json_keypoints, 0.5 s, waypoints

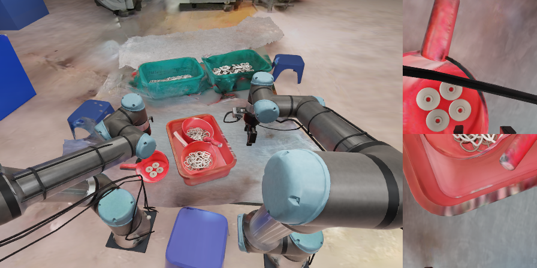R 399 -148 352, 1 0 -100, 100 9 1, 88. L 326 324 299, 16 7 -98, 89 43 17, 35. Camera -264 -16 1024, 70 9 -71, 13 -99 0
{"right": {"points": [397.6, -148.0, 472.4, 345.8, -152.3, 351.6, 452.9, -142.8, 353.2]}, "left": {"points": [307.1, 316.4, 417.4, 350.8, 336.4, 304.0, 302.0, 312.6, 294.4]}}

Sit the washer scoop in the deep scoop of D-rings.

{"right": {"points": [397.6, -147.7, 472.3, 345.7, -152.2, 351.6, 452.8, -142.7, 353.0]}, "left": {"points": [317.7, 320.7, 356.6, 361.2, 342.2, 243.4, 312.2, 317.8, 233.6]}}
